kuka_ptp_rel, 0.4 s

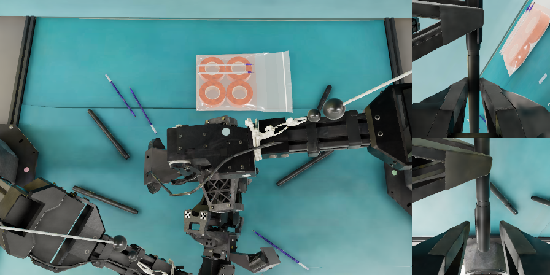R joints 3 32 -22 0 109 -1, -20 -60 133, 3 -49 -87, 100 5 1, 26. L joints -27 55 -18 80 110 -66, -31 -14 103, 99 -9 8, 3 -47 -88, 8. Camera -167 7 801, 30 0 -95, 1 -100 0

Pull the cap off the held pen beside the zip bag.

R: PTP_REL {A1 0.11, A2 0.34, A3 -0.67, A4 -0.05, A5 0.60, A6 0.07}
R: GRIP(0.0)
L: PTP_REL {A1 -0.08, A2 0.10, A3 -0.12, A4 -0.09, A5 0.06, A6 -0.11}
L: GRIP(0.0)
